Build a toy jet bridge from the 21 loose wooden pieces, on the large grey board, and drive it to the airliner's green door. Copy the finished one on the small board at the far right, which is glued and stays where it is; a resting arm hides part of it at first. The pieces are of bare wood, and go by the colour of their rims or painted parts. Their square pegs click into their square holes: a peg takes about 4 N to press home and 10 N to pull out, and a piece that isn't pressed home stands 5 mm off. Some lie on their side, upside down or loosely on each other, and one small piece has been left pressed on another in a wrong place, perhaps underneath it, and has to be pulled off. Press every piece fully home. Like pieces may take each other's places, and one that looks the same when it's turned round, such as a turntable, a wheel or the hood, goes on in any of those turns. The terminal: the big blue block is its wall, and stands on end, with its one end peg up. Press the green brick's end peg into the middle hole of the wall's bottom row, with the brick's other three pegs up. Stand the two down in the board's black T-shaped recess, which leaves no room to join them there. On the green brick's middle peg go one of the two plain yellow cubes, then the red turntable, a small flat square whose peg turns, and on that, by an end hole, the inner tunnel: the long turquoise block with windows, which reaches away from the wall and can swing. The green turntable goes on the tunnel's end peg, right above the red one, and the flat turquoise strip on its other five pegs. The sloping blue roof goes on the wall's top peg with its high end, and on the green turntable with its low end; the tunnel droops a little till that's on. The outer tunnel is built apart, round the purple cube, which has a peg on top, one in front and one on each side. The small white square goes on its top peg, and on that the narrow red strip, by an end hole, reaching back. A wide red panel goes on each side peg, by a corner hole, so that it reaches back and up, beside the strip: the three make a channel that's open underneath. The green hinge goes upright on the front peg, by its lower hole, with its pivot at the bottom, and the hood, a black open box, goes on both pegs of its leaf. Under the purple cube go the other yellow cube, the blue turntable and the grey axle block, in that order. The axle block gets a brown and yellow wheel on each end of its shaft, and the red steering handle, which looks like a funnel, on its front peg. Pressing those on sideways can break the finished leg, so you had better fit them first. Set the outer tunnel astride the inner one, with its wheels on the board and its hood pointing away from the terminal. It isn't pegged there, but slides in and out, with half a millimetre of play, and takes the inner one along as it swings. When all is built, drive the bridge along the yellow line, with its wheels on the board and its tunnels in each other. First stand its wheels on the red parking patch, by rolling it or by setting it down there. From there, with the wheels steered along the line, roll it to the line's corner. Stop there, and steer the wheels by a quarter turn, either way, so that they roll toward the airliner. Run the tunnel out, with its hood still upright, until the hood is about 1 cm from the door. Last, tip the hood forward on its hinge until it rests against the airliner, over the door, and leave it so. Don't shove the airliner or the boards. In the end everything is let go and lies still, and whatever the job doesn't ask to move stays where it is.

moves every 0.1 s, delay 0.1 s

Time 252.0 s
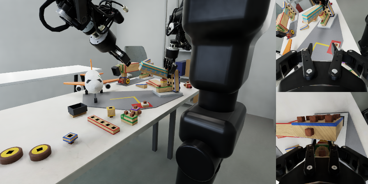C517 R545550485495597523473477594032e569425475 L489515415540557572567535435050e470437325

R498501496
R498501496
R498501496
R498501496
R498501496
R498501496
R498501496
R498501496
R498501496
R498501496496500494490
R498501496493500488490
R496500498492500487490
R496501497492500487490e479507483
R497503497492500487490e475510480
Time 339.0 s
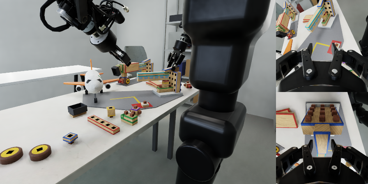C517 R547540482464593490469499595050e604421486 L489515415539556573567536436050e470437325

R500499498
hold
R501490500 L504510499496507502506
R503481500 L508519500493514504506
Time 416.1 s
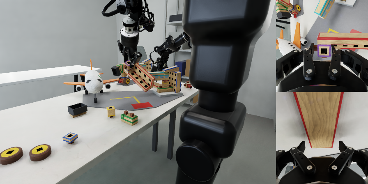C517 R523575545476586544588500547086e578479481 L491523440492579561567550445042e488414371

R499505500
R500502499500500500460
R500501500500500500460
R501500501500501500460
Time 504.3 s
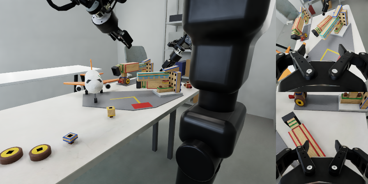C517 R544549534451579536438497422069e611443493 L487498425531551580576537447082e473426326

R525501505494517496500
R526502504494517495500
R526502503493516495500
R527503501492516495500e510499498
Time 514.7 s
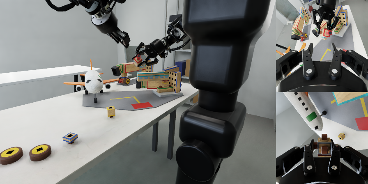C517 R491524449423550460437432538043e594453493 L487498425531551580576537447048e473427326

R491506464489500499490e486521496
R495505476493500499490
R494506476491501498490 L502500494498500503500
R491508472488502497490 L504499488495501506500
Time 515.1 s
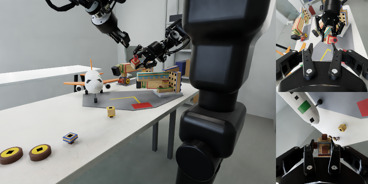C517 R487526435423544454436440549043e588461491 L488498423530554579575538446048e474426324

R492510467488502497490 L504497487495501507500
R492511472489503497490 L504510486495501508500
R492513477489504496490 L505522484495502508500
R493512481490504496490 L506525485495502506500
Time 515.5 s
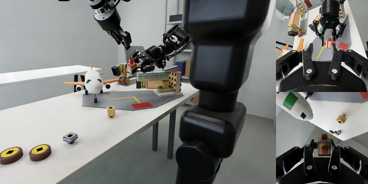C517 R484530424423540450436452560043e583468488 L489504417525562574569542441048e476425322

R495509486493503497490 L504519489497500504500
R498504494497501498490 L503517494498500502500
L503516498
L503515500499501501500
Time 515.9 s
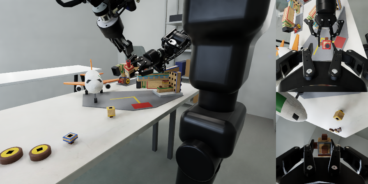C517 R483532421423539450436456563043e582471486 L490509416523564573568543440048e475426323

L503513500
L502510500
L502509499499500501500
L501509499
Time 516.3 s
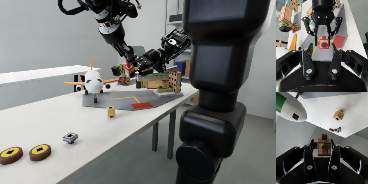C517 R483532421423540450436456563043e582471486 L490513416523565573567544440048e474427325

L503509499
L503509499499501500500
L502505500
L500503500
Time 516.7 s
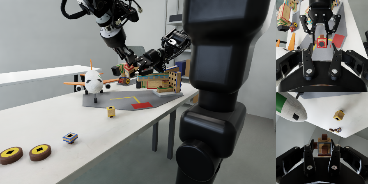C517 R483532421423540450436456563043e582471486 L491516416523566572566543439048e473427327

hold
hold
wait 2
L502506506
L503510510
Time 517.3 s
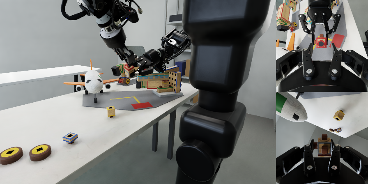C517 R483532421423540450436456563043e582471486 L491518417523566572566544439048e472428329

L504510509
L503508507
L503507507
L502507506
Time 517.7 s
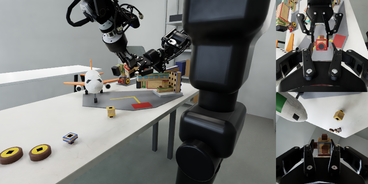C517 R483532421423540450436456563043e582471486 L492520420523566572566544439048e471429333

L502506506
L501503504
L501503503
L501505504
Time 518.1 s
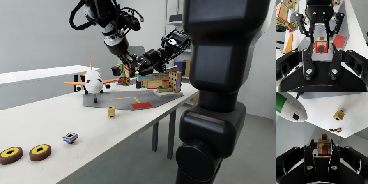C517 R483532421423540450436456563043e582471486 L493522422523566572566543439048e470430336

L502505505
L501503503499500500460
L500501501499500500460
L500500500500500500464
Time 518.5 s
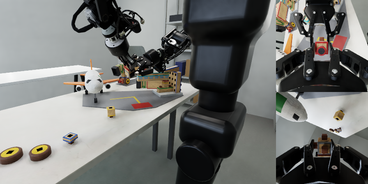C517 R483532421423540450436456563043e582471486 L493523423523566571566543439031e470431338

L500500500500500500469
L500500500500500500469
L500500500500500500469
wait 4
R500502501 L500498499
R500504502 L500497497
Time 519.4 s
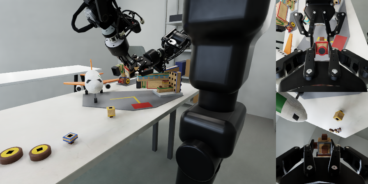C517 R483532421423539450436456563043e582471486 L493523423523566572566543439031e470431338

R500505502501500500490 L500496497499500499490
R501507504503500500490 L500496497
R501508506502502499490 L500496498499500501490
R502510507501503497490 L500497498500499502490
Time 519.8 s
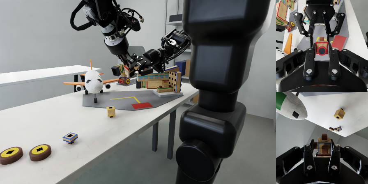C517 R483532422423539450437455563043e582471486 L493522422522567571566543438031e470430336

R502511507500502497490 L501497498502499500490
R501503501498500500490 L500498497503500499490
R501503501499499501490 L499498497501501499490
R501503500500498501490 L498499497499501498490
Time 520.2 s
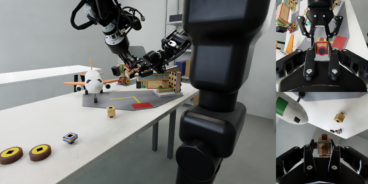C517 R483534423422539450437456564043e582472486 L494521421523565572566543439031e470430335

R501504501 L498498499499500499490
R501504500501500499490 L498497499499499501490
R502503499 L499498499
R502502498
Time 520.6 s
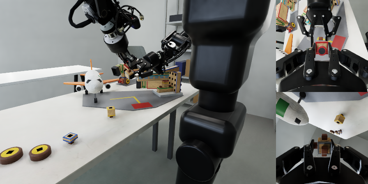C517 R483535424423539451437456564043e582472486 L493520421524566571566542438031e470429335

R501501498
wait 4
R509510499504497494490
R518520500508494487490
R522522503510493485490
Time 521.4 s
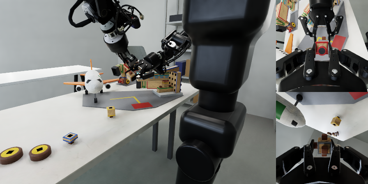C517 R487540423429549450430459558043e581470486 L493520421523566571567542439031e471429335

R521521506511494485490
R522520508511494485490
R522519508511494486490
R523518508511495486490
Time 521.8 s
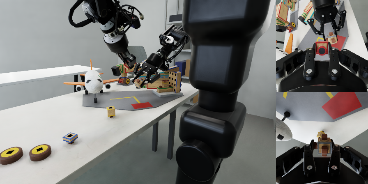C517 R498550427446571454418468546043e578463486 L493520421523566571567542439031e471429335

R524518508512495485490
R524517510512496485490
R524515511512496486490
R524514514513497486490
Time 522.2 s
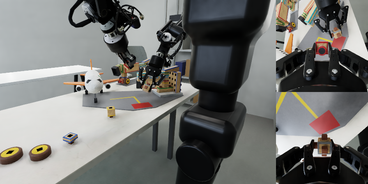C517 R509558432466587465409479537043e573458484 L493520421523566571567542439031e471429335

R524514514513498486490
R524512515513499486490
R524511517514499486490
R522511517513500487490
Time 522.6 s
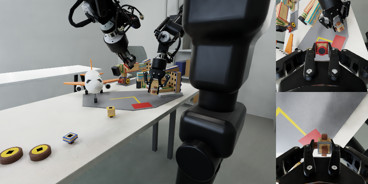C517 R521564440486598483406492533043e567454480 L493520421523566571567542439031e471429335

R519511514512501489490
R514508510509501492490e482490483
R508510504504500495490e485492485
R502511505503499498490
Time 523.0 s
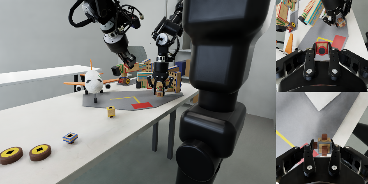C517 R528568445498600495406500534043e561453475 L493520421523566571567542439031e471429335

R502512503
R502511501501500499490
R502509501e494501493
R501507500e494500492
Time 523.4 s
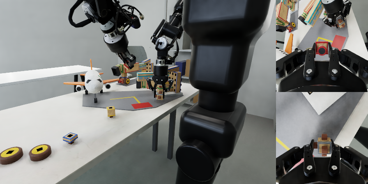C517 R529572446499600496406501534043e559454473 L493520421523566571567542439031e471429335

R500506501
R499507500
R500507499
R500504500
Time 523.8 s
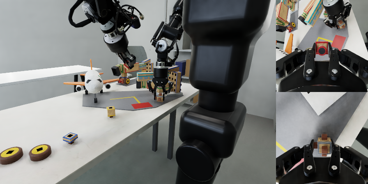C517 R529575446499600497406501534043e558455471 L493520421523566571567542439031e471429335

hold
hold
hold
R500500499500500500520
